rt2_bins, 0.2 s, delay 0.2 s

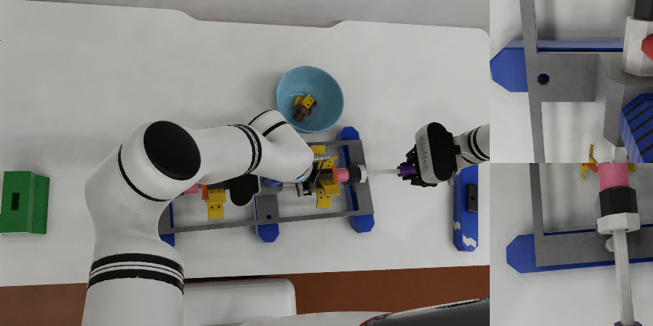R 325 -300 81, 0 7 -100, 100 5 0, 22. L 313 -72 80, 3 -42 -91, 100 7 0, 22. Camera 153 197 892, 23 -17 -96, -5 -98 17

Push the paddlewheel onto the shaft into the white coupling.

0 128 134 128 128 128 129 255 128 128 128 128 128 128 255
